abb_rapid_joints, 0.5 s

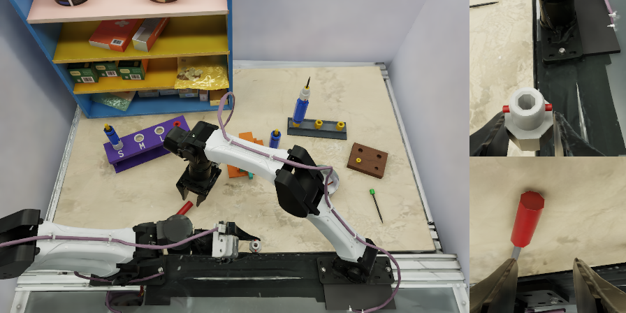R joints 60 137 124 -73 -6 85, 190 137 67, -8 11 -99, -43 -90 -7, 37. L joints -82 55 15 34 10 9, 27 -27 168, -2 -99 -10, -99 3 -12, 28. Camera -165 22 949, 49 0 -87, -1 -100 0
T_ROB_R: MoveAbsJ [59.7,137.0,123.8,-73.0,-6.0,84.6], vmax, fine, tool0;
T_ROB_R: g_MoveTo 37.2;
T_ROB_L: MoveAbsJ [-82.1,54.7,14.8,33.8,9.8,8.9], vmax, fine, tool0;
T_ROB_L: g_MoveTo 28.1;

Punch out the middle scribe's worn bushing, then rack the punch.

T_ROB_R: MoveAbsJ [60.3,139.3,127.1,-74.7,-8.5,98.5], vmax, fine, tool0;
T_ROB_R: g_MoveTo 37.6;
T_ROB_L: g_MoveTo 0.0;
